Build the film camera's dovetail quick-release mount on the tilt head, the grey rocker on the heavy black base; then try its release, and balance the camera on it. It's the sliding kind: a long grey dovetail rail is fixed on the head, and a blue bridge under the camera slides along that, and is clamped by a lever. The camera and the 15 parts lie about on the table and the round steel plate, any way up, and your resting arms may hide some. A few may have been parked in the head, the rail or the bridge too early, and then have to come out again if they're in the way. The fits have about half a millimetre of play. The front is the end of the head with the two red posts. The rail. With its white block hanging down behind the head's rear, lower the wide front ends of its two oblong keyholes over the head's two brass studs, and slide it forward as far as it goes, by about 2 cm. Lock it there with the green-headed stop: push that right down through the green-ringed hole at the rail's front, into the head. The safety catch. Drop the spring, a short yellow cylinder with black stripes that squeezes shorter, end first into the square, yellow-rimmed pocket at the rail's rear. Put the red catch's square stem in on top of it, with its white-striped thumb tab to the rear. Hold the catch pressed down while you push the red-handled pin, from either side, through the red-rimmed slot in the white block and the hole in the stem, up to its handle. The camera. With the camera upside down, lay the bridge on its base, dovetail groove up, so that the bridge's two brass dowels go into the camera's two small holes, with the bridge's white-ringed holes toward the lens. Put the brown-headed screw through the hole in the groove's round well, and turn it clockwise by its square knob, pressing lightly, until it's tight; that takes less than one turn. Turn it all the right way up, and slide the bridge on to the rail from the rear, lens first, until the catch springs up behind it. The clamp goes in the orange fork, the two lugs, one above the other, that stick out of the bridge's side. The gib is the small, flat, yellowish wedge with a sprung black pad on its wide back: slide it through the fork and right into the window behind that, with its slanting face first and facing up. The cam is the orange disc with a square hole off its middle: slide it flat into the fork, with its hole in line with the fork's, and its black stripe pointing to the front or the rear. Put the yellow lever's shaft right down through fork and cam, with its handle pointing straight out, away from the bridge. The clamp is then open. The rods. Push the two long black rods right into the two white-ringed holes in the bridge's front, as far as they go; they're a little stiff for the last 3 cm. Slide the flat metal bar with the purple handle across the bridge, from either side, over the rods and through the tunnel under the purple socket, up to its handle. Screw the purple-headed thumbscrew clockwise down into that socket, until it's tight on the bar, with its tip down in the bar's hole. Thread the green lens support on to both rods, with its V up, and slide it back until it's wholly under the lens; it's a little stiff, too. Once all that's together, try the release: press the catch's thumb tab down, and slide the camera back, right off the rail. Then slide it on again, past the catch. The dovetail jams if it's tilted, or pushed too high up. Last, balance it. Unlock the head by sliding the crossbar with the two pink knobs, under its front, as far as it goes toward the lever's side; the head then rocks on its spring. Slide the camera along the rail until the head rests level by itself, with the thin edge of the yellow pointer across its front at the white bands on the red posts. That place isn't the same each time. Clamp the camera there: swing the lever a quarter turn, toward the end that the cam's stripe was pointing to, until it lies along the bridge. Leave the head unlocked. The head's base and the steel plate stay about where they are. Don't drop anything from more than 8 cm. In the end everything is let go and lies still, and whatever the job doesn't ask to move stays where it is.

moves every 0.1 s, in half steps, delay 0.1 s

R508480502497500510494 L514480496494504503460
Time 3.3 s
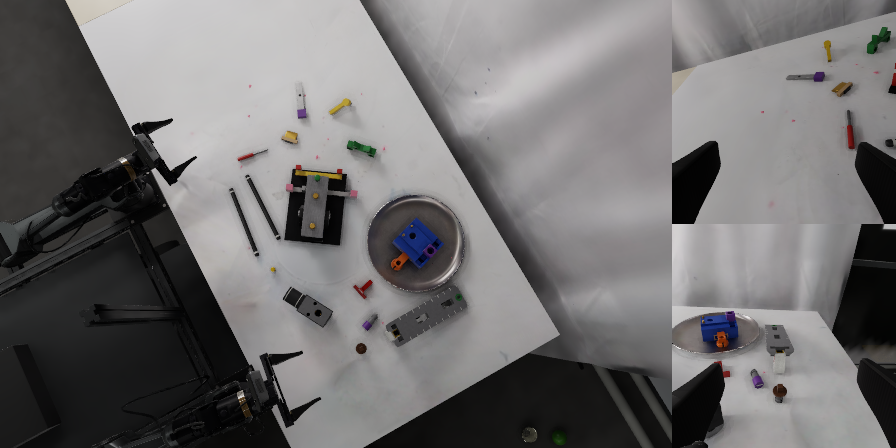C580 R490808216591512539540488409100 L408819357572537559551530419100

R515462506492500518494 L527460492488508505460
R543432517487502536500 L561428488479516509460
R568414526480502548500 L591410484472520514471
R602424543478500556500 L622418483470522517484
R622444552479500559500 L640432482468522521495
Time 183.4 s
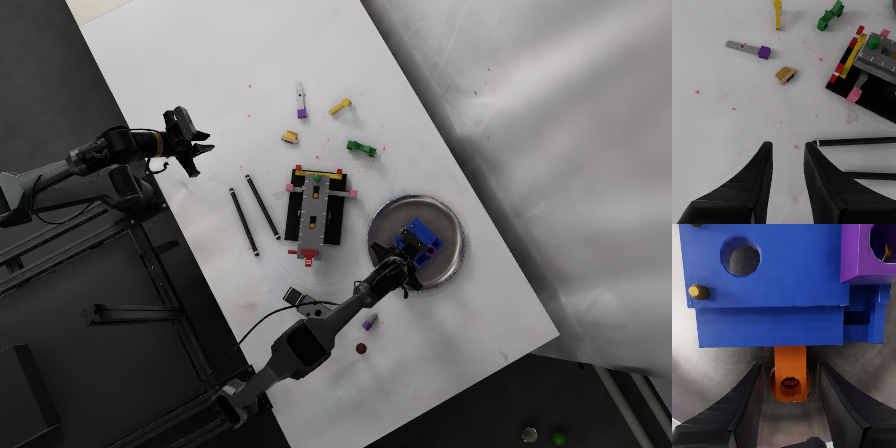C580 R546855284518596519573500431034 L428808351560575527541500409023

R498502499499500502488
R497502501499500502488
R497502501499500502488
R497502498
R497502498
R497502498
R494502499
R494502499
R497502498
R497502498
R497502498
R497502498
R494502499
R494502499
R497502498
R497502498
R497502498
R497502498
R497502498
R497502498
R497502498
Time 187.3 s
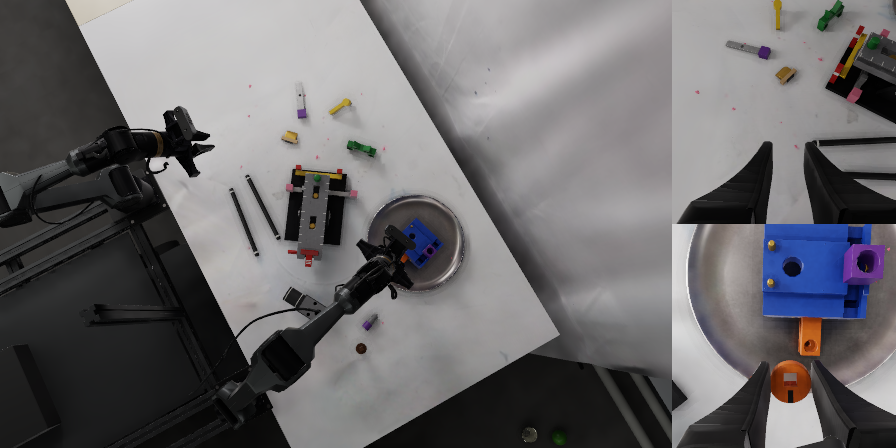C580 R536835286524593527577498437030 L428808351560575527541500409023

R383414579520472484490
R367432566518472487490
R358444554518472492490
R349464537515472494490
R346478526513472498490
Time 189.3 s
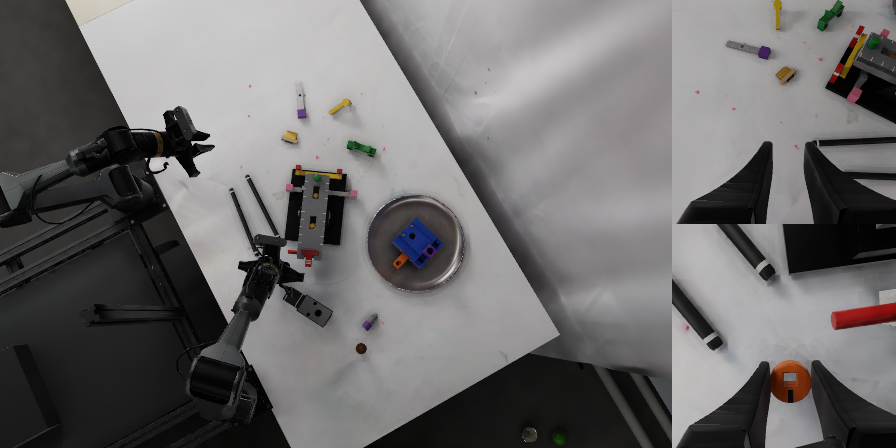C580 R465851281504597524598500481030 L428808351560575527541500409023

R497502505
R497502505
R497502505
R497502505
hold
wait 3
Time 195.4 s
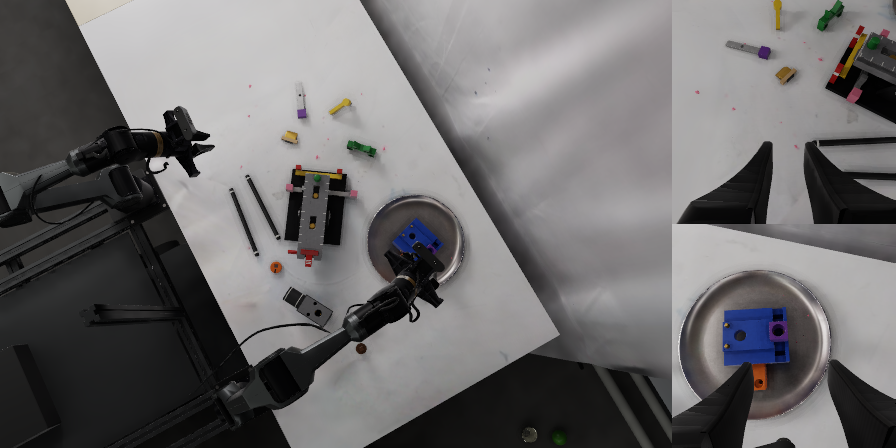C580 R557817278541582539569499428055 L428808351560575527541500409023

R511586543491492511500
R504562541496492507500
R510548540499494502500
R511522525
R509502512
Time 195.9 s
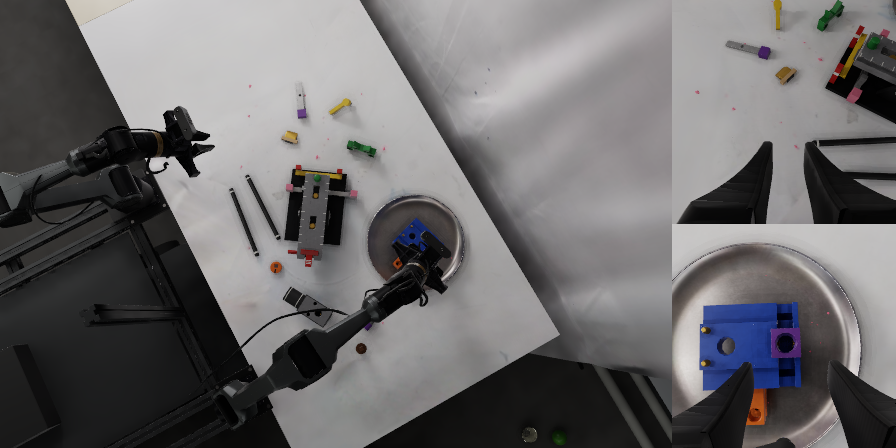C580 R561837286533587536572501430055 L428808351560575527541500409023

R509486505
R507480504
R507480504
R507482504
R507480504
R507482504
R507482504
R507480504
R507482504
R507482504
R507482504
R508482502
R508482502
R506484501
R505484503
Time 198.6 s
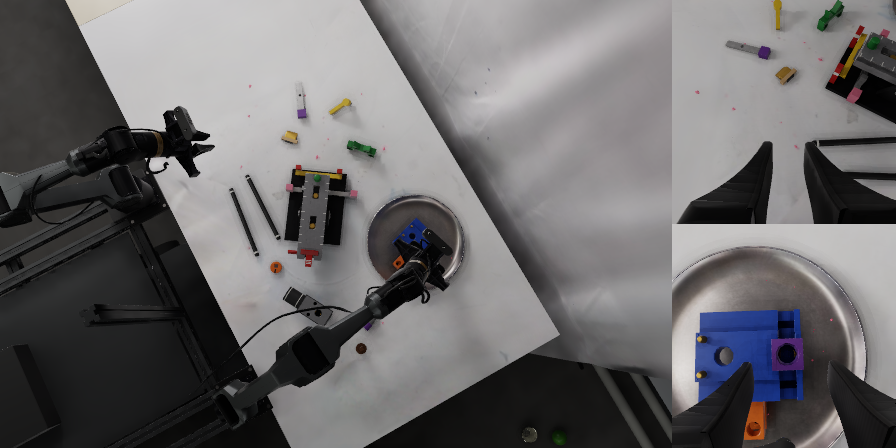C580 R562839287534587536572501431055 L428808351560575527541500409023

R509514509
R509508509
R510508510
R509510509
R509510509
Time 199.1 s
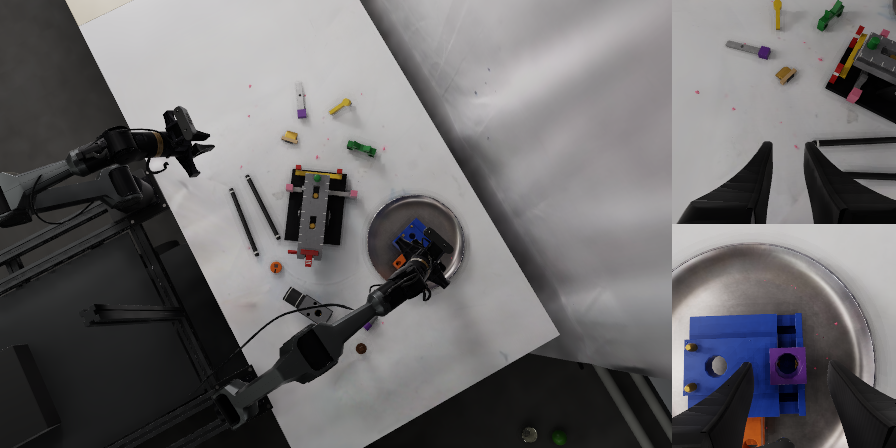C580 R564843289534587536572501431055 L428808351560575527541500409023

R509512509
R507506508
R504500505
R503496504
R503496504
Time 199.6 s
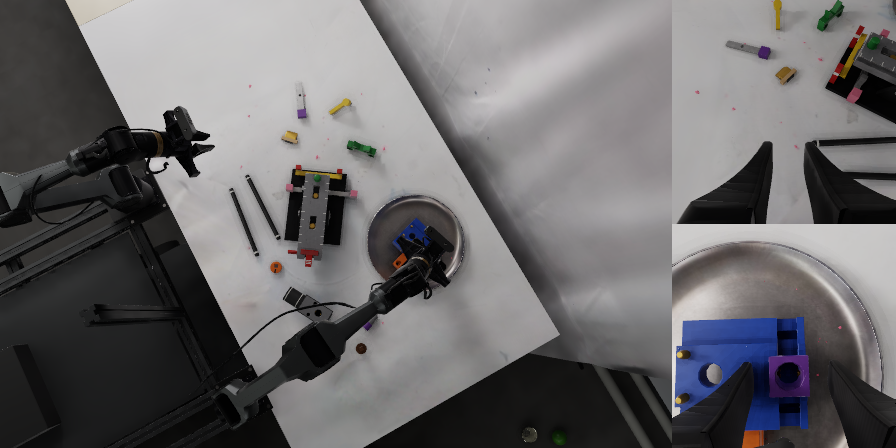C580 R565845290534587536572501431055 L428808351560575527541500409023

R503496504
R503496502
R503496502
R503496502
R503496502
R503496502
R502496501
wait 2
R500498500500502500460
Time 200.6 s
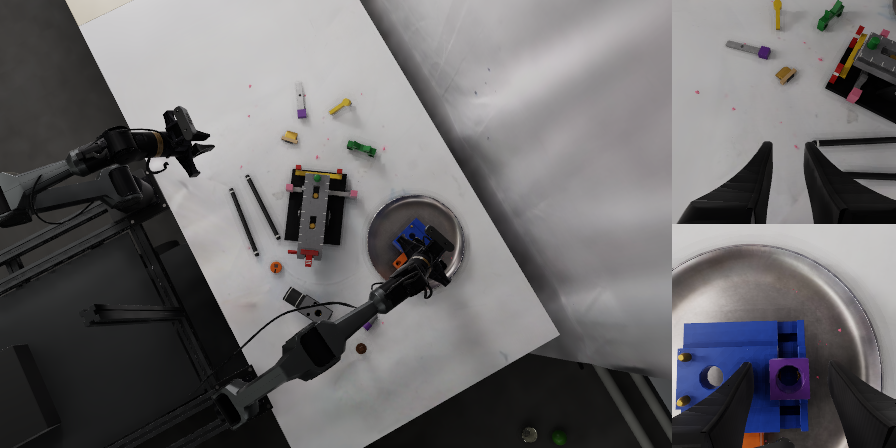C580 R565845290534587537572501431055 L428808351560575527541500409023

R500498500500502500460
R500498500500502500471
R500498500500500500486
R500498500500500500486
R500498500498502499486
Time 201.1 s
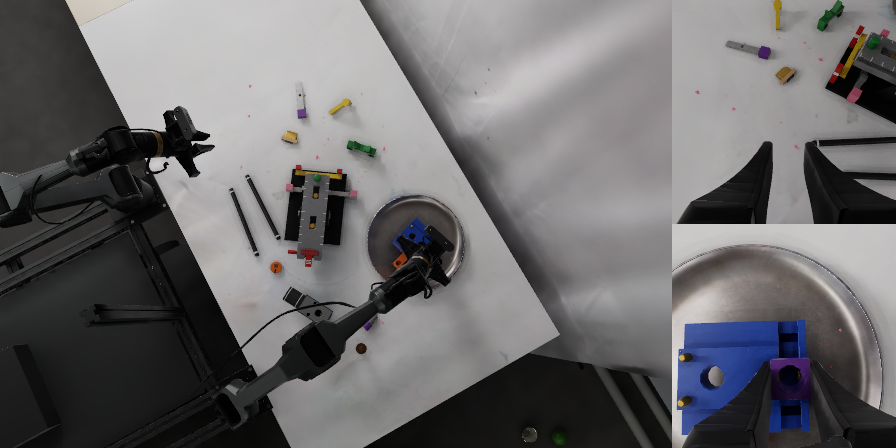C580 R565845290534587537572501431026 L428808351560575527541500409023

hold
hold
hold
hold
hold
hold
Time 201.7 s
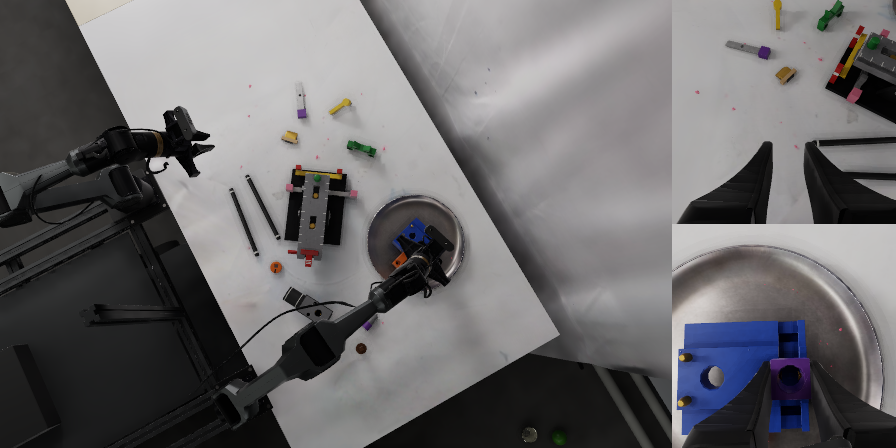C580 R565845290534587536571501430026 L428808351560575527541500409023

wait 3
R505480503504500497490
R509460505506500494490
R503436502506500494490
R498410499506500494490
R502382505513504484490
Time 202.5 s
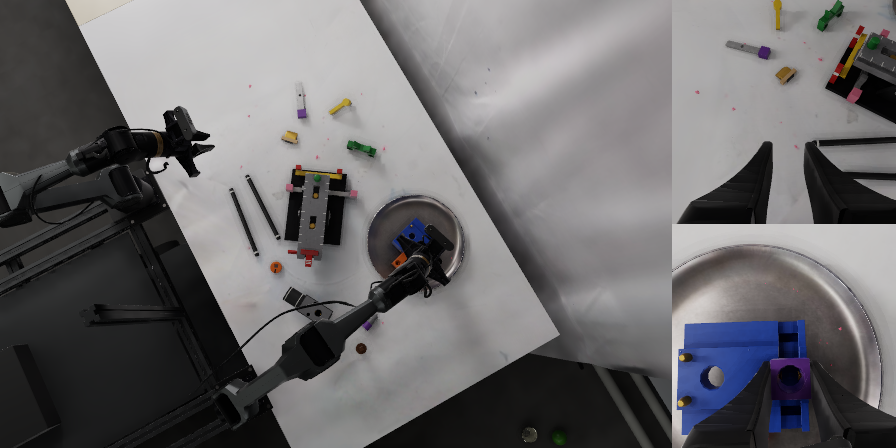C580 R564844290534587535572500430026 L428808351560575527541500409023

R506362515523510476490
R496340523537518463490
R484326525548524456490
R458322522558522452490
R439316519566516452490
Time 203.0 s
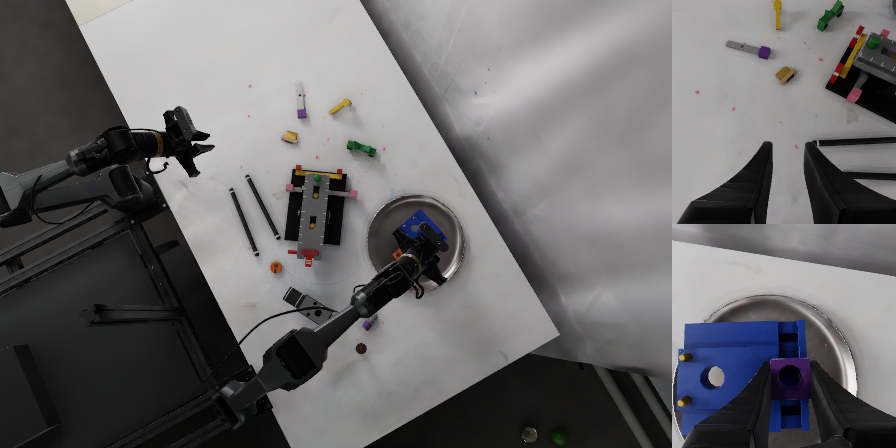C580 R561822292550575543565499424026 L428808351560575527541500409023

R416324511570508456490
R400334506571500462490
R385350498572492469490
R374362492570486473490
R365376484569480479490 L514484487490494492540
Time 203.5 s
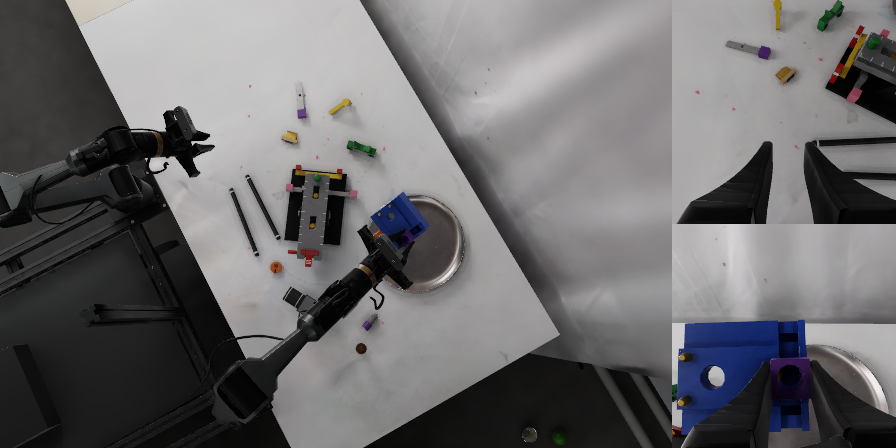C580 R541797292565541564564515425026 L428808351560575527541500409023

R356388479567474482490 L530468475480490482540
R351400472567470487490 L553436449458480468540
R345410466565468490490 L571412430444474457540
R344422459562464496490 L578396406424470456530
R344430452558462498490 L574396395414470457513
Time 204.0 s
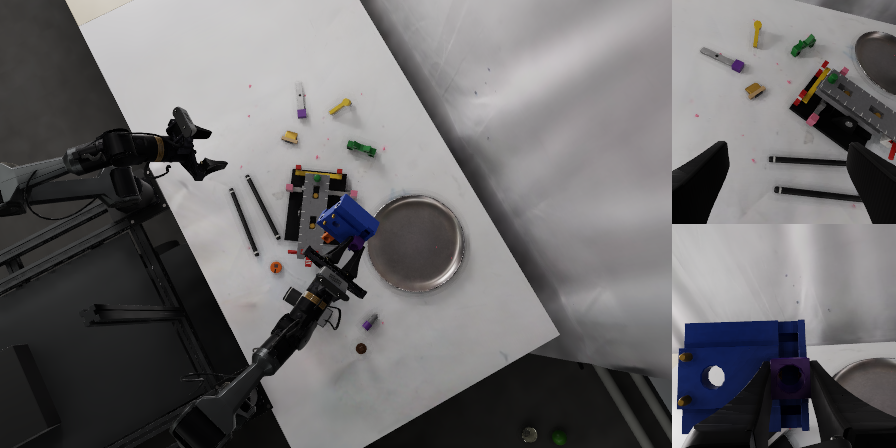C580 R512784287554510583576536446026 L436798342571568518547472416092

R349442446555462501490 L564396385405474465500
R351450442553460504490 L555398377400478470500
R374458446545466505490 L541400369398482482500
R396462452539470503490 L533402363394486489500
R438464468530482500490 L519408362395490499500
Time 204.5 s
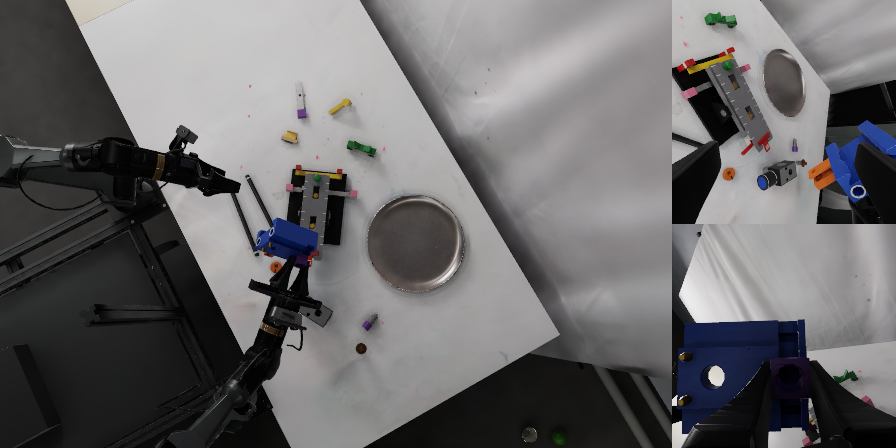C580 R483780277533487594584550478026 L447777317584553490546420462099

R470466481521490500490 L510416363398494507500
R488468489516496500490 L506444382417496513500
R493470492514498499490 L506468398435498519500
R496470491513500498490 L506488439463500514500
R496470491513500498490 L507494472483500506500
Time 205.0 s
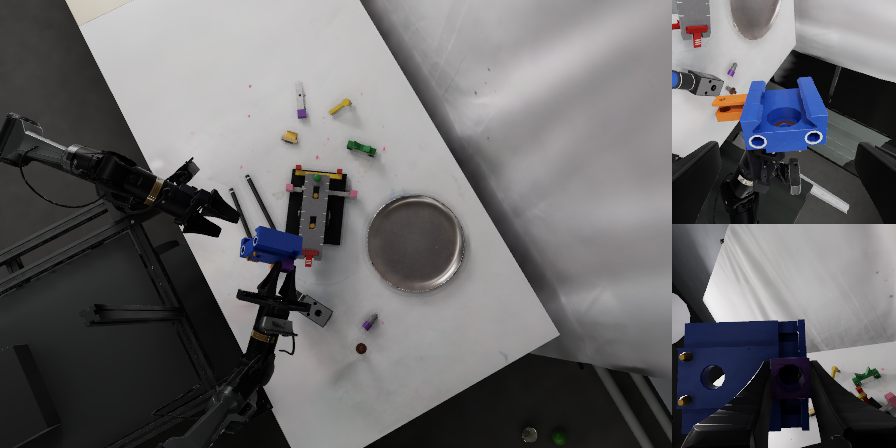C580 R478779275527482595584552485026 L449766292581545463553417516099

R496472491513500498490 L505496491
R498472492513500498490 L505492496
R498472492513500498490 L504494497
R499472490513500498490 L504494497
R499472490513500498490 L504494497
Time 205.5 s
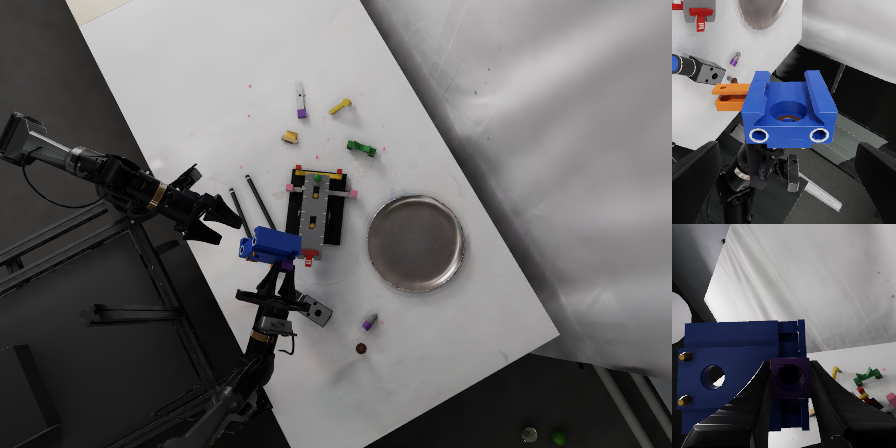C580 R477779275527482595584552486026 L450766290580545461555419520099

R498472492513500498490 L504494497
R498472492513500498490 L505494498
R498474492513500498490 L505494498
R499472490513500498490 L504494497
R499472490513500498490 L504494497
R499472490512500500490 L505494498
R498472492513500498490 L505494498
R498474492513500498490 L504494497
R498474492513500498490 L504494497
R498474492513500498490 L505494498
R499474493512500500490 L505494498
R499474493512500500490 L505494498
R500474491512500500490 L505494498
R500474491513500498490 L505494498
R499474493513500498490 L504494497
R498474492513500498490 L504494497
R498474492512500500490 L505494498
R499476493512500500490 L505494498
R500476491512500500490 L511496497
R500476491510502499490 L516496495
R499476493510500499490 L522496494498500499500
R500476491510500499490 L523496492
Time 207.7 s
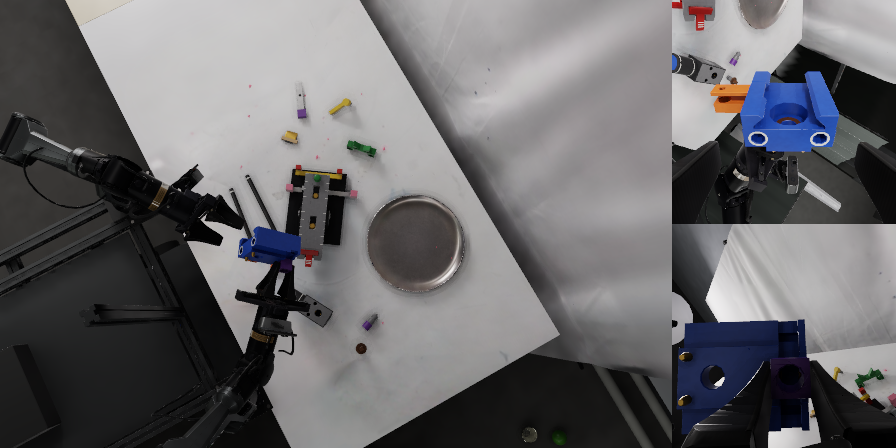C580 R477779275527481595584552486026 L451766290580545461555419520099

R500476491512502500490 L522496494497500496500
R499474493512500500490 L519496495
R502474492512502500490 L515494497
R502476492512502500490 L510498499
R502474492511502497490 L507498499
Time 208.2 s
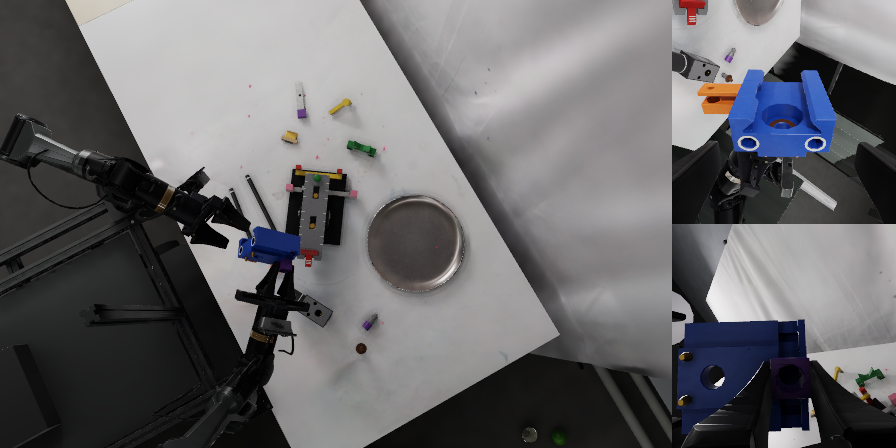C580 R477779275527481595584552487026 L453766289581544460555419522099

R502474492511502497490 L505496498
R502476492510502499490 L505496498
R502476492510502499490 L505496498
R502476492510502499490 L505496498
R500476491512500500490 L504496500
R500474491512500500490 L504496500
R500476491510500499490 L505496498
R499478493510500499490 L505496498
R501478494510500499490 L505496498
R499478493510500499490 L504496500
R499478493510500499490 L504496500
R501480494510500499490 L504496500
R498478495510500499490 L504496500
R499478493510500499490 L504496500
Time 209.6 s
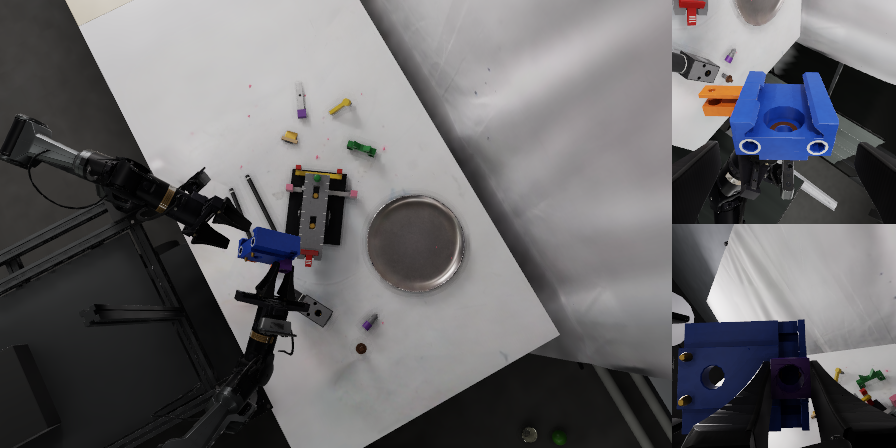C580 R477778275527481594584552487026 L454767289581544460555419522099

R501480494508500498490 L503496499
R501480494510500499490 L503496499
R501480494510500499490 L503496499
R498480495510500499490 L503496499
R500482496508500498490 L503496499
R501482494507500499490 L503496499
R501482494507500499490
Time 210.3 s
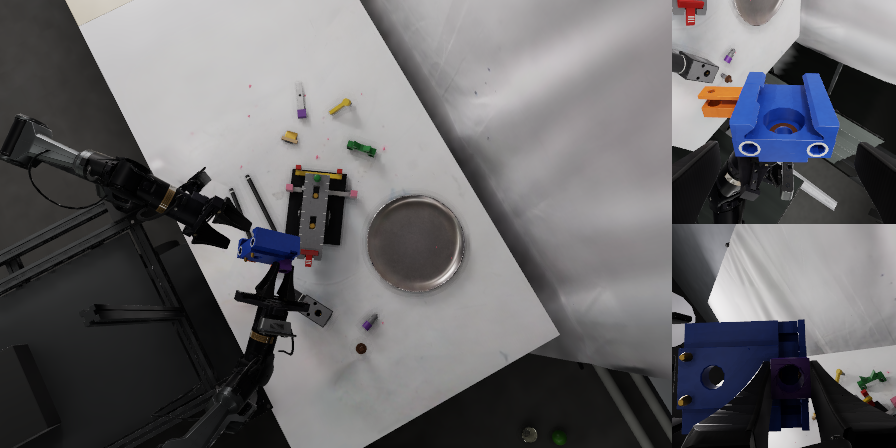C580 R477778275526480594584552487026 L454766289581544460554419522099

R500482496507500499490
R500482496508500498490
R500482496508502498490
R501482494508502498490
R501482494507502499490
R501484494507500499490
R501484494507500499490
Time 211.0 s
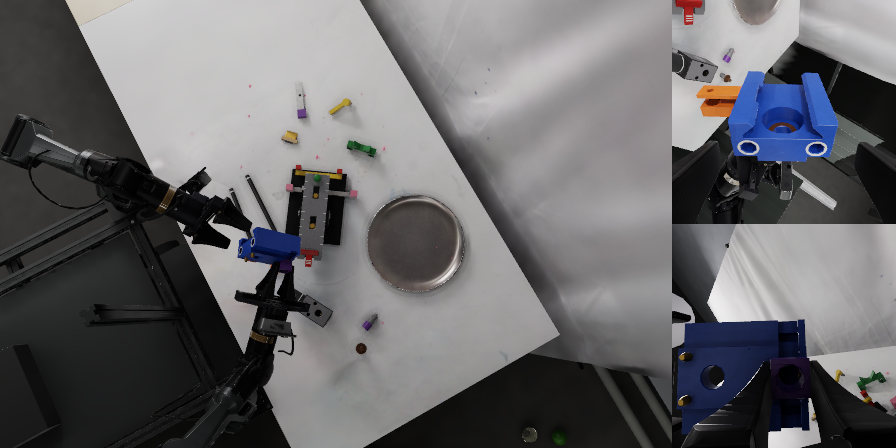C580 R477778275527480594585552487026 L454766289581543460554419522099

R501484494507500499490
R500484496507500499490
R500484496507500499490
R500482496507500499490
R500484496507500499490
R500484496507500499490
R500484496507500499490
R500484496507500499490 L504504497
R500482496507500499490 L509508496
R500484496507500499490 L512512495
R500486496507500499490 L511514492
R500486496507500499490 L511516492502500501500
R500488496 L511518492
R502490497 L511518492
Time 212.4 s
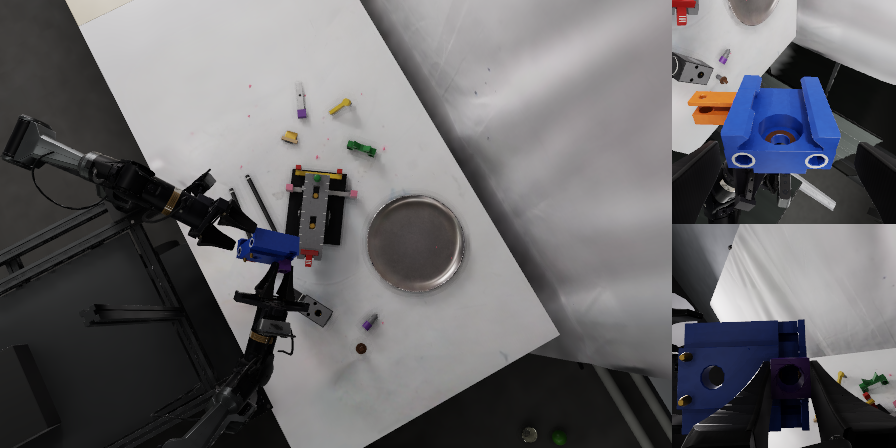C580 R476777275526478594585552488026 L457767288582543461553418521099

R502490497 L512518491
R502492497 L512518491
R502492497 L509516491
R502490497 L508514493
R502492497 L509514491
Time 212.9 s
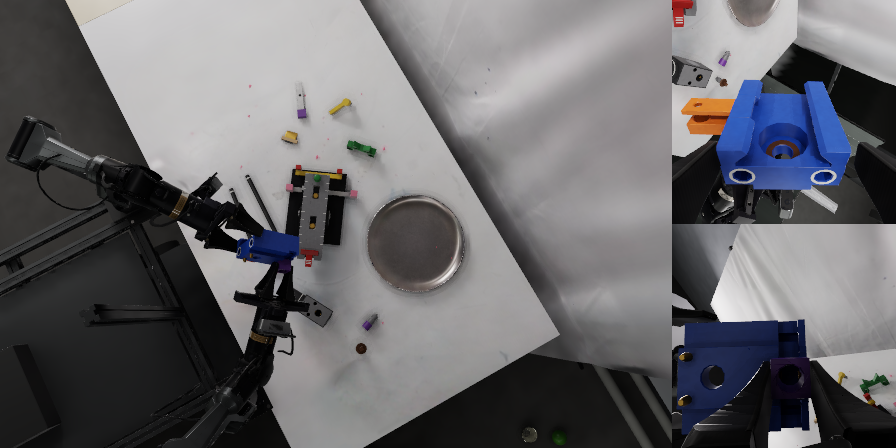C580 R476777275526478594585552488026 L460769287582543461553418521099

R502492497 L512516491
R502492497 L512514491
R502492497 L509512491
R502490497 L509510491
R502492497 L509508491
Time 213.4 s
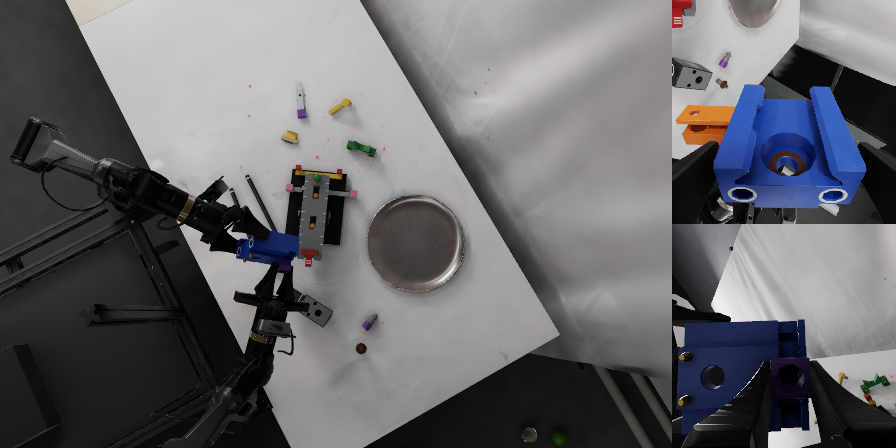C580 R476776275526478594585552489026 L462771285581544462554418521099

R502494497 L510508490
R501496498 L513508489
R501496498 L509504491
R501496498 L506502494
R501496498 L500500496
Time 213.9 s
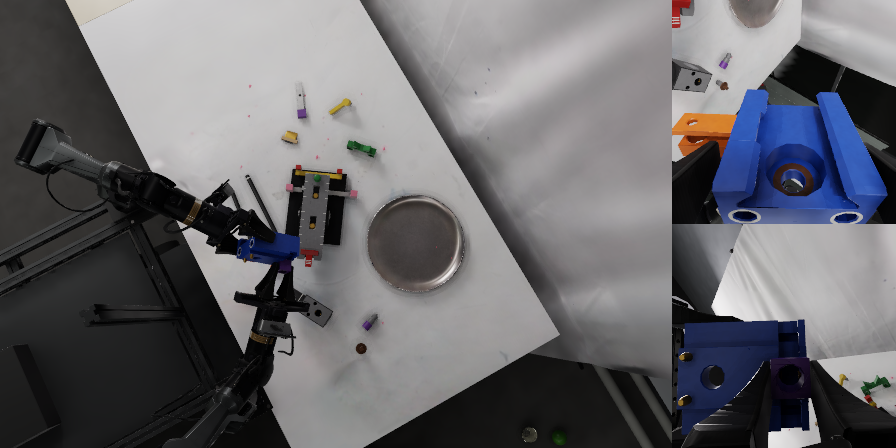C580 R477776275526477594585552489026 L465773284581544462554419521099

L497498496
L497498496
L497498496
L497498496
L497498496
L497500496
L497500496
L497500496
L497500496
L497500496
L497500496
L497500496
L497500496
L497500496
L497502496
hold
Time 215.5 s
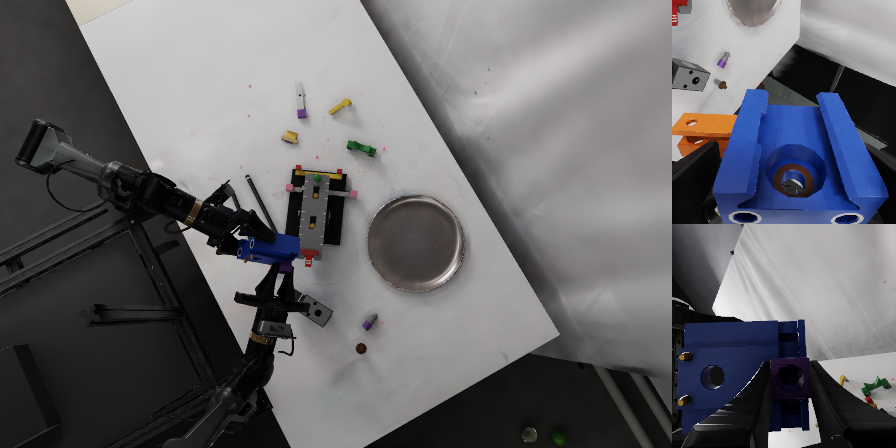C580 R477776274527476593585552489026 L465773284581544462554418521099

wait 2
L483494509
L468486517
L458482522
L455484523
L461490522
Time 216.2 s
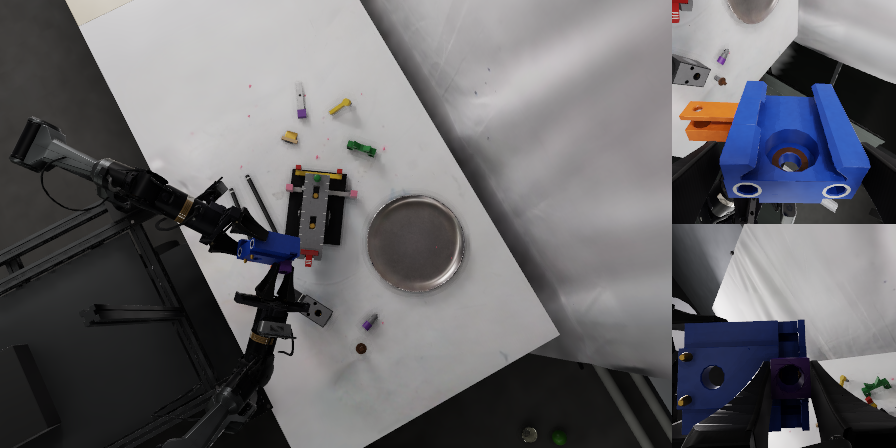C580 R477776274527476593585552489026 L461769285581543461553418521099

L475498516
L479500513
L481500514
L479500513
L479498513
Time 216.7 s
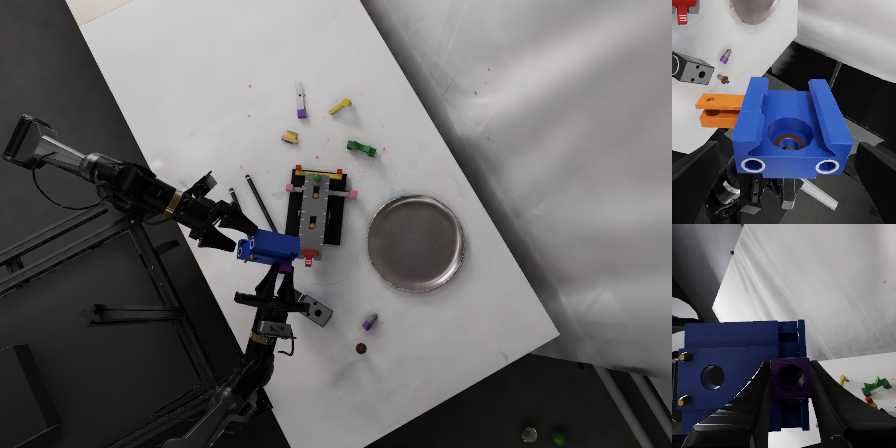C580 R477776274527476593585552489026 L457767287581543461553418521099

L479500513
L479500513
L483500511
L488504509
L493504508
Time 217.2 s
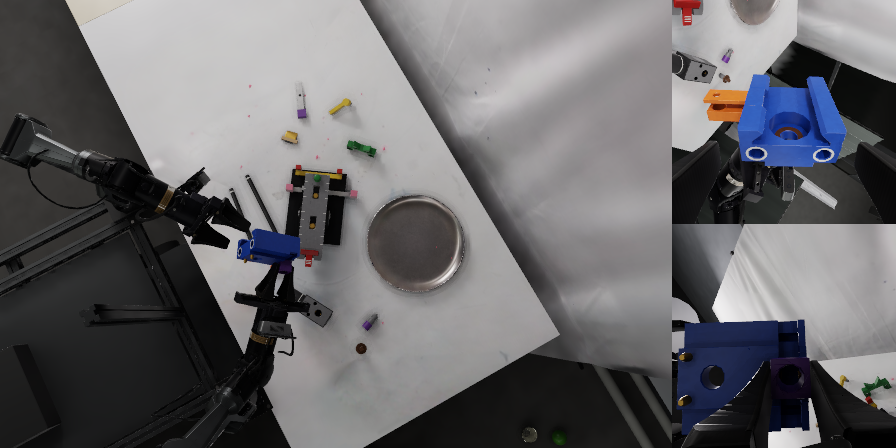C580 R477776274527476593585552489026 L454766289581543461553418521099

L494504506
L494506506
L494504506
L494504506
L494504506
L495504504
L495504504
L495504504
L495504504
L494504506
L495504504
L496504503
L496504503
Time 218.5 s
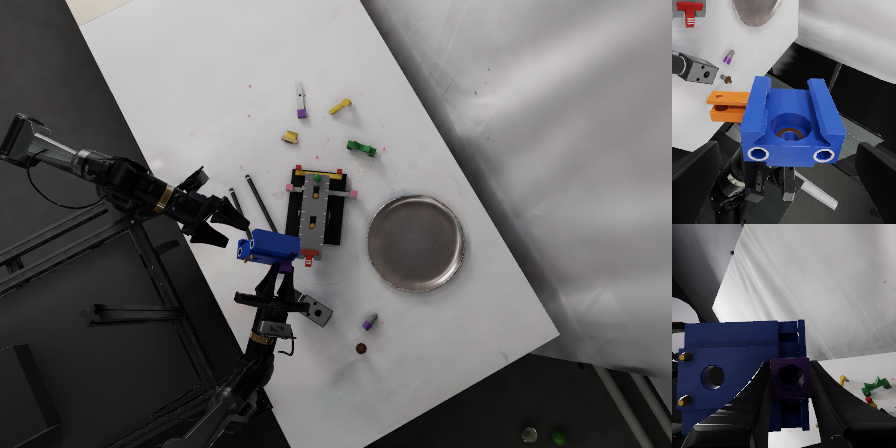C580 R477776274527476593585552489026 L453766289581543461554418521099

L496504503
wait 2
L502500497504500500500
L507498492506500501500
L511494492506500501500
L513492489506500501500
L509496491
L507498495
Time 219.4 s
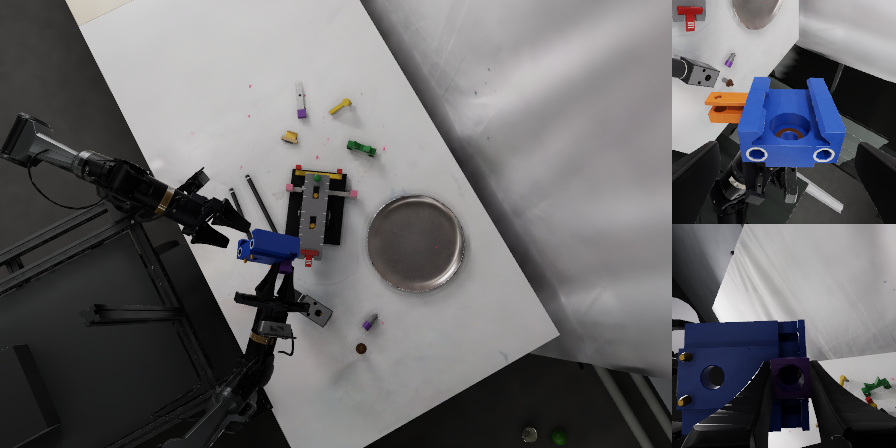C580 R477776274527476593585552489026 L454765288581545462554418518099

L506498497
L505498496
L504498497
L504498497
L504500497
L504498497
L504498497
L504498497
L504498497
L504498497
L504500497
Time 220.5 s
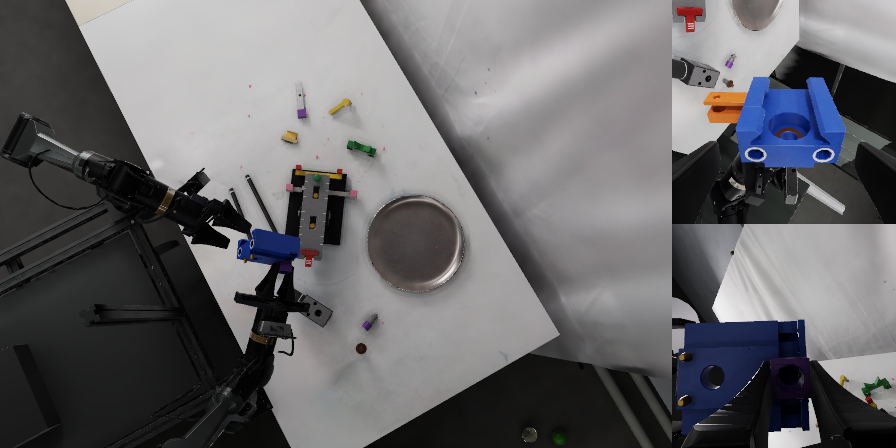C580 R477776274527476593585552489026 L454765288581545463554418517099

hold
hold
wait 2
L506500497
L512502495
L516504493
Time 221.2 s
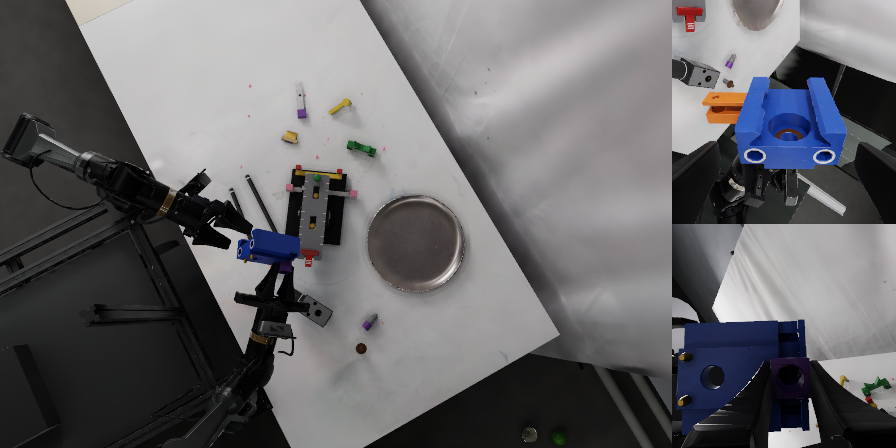C580 R477776274527476593585552489026 L455766288581546463555418517099

L517502491499500497500
L517500491
L516496493497500494500
L516498493
L516500493
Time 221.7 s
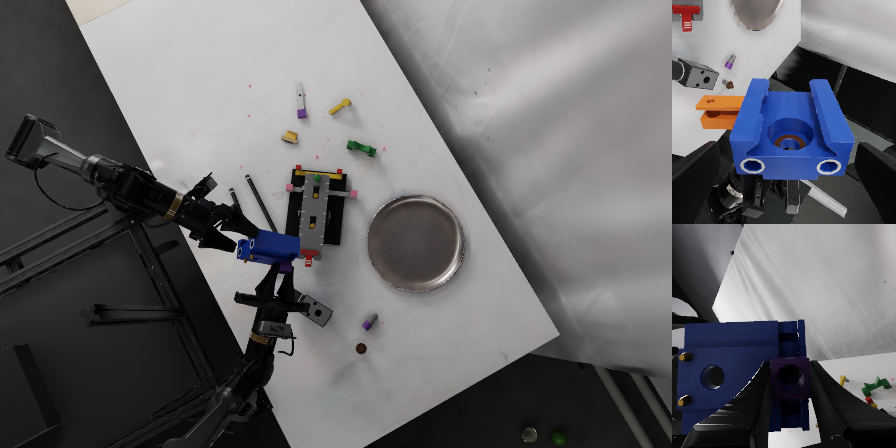C580 R477776274527476593585552489026 L458767286581546463554418517099

L516506493
L516508493
L517508491
L513506493
L513504493
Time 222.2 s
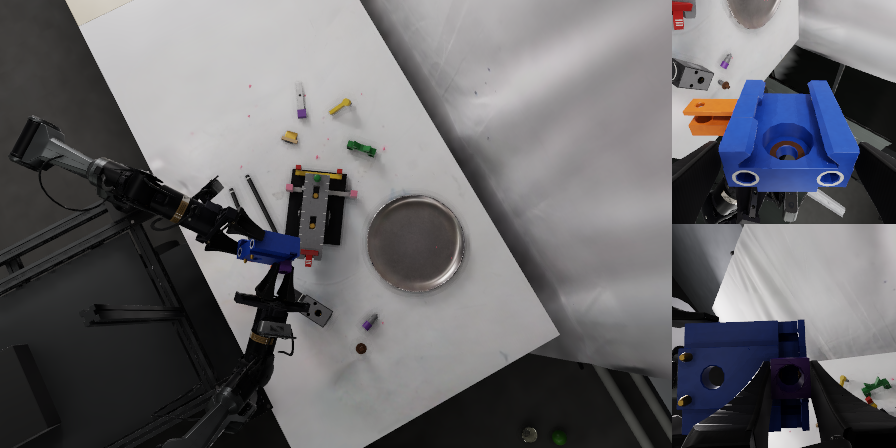C580 R477776274527476593585552489026 L461768285581545463554418517099

L515504494
L516504493
L517504491
L517502491
L513498493
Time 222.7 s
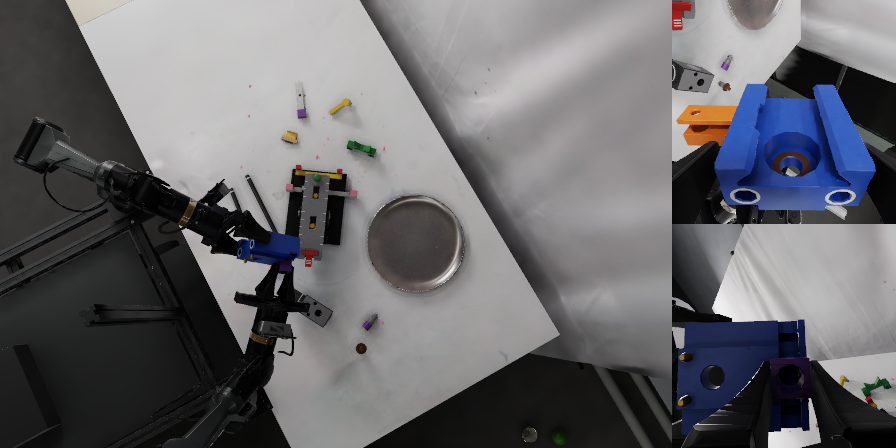C580 R477776274527476593585552489026 L463771284581546463555418517099

L509496496
L505492498
L503492499
L503492499
L503492499
L503494499
L503494499
L503494499
L503494499
L501494498
L503494499
L503494499
L501494498
L501494498
L503494499
L503494499
L502494501
L503494499
L503494499
L502494501
L502494501
L503494499
L502494501
L502494501
L503494499
L503494499
L503494499
L503494499
L503494499
L503494499
L503494499
L503494499
